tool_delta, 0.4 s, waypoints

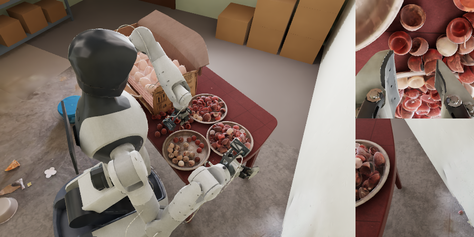R 279 836 518, 76 27 59, 60 3 -80, 126. L 24 1033 895, 4 99 17, -69 -9 72, 32. Camera 1123, 0 75 66, 100 0 0

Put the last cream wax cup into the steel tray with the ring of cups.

L484543510500494557499
